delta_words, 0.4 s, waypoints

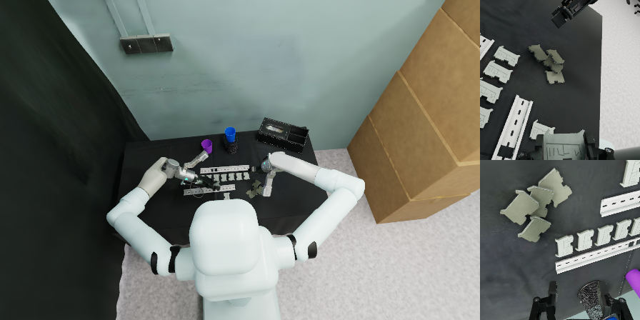R 50 1201 651, -41 87 27, -91 -40 -7, 46. L -154 1207 582, 81 58 -6, 30 -51 -81, 47. Camera 1336, -2 85 52, 100 2 0

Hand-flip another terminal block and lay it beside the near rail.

R right 21 down 43 away 17 tipnear 23 cw 11 tipright 9 open 1 L left 11 down 41 near 15 tipaway 14 cw 9 tipleft 10 close 11
